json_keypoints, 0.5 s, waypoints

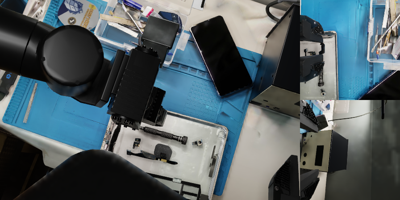R 268 -226 211, 95 14 -27, 15 -99 2, 82. L 260 76 61, 0 2 -100, -1 -100 -2, 29. Camera 154 16 838, 17 6 -98, 31 -95 0
{"right": {"points": [153.7, -242.9, 243.8, 260.0, -175.1, 210.3, 275.7, -276.2, 212.2]}, "left": {"points": [260.3, 73.8, 181.1, 260.0, 51.6, 60.6, 260.4, 101.0, 61.6]}}

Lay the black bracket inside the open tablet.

{"right": {"points": [153.7, -242.9, 243.8, 260.0, -175.1, 210.3, 275.7, -276.3, 212.2]}, "left": {"points": [234.6, 17.9, 170.8, 234.0, -4.0, 50.5, 234.5, 42.3, 51.0]}}
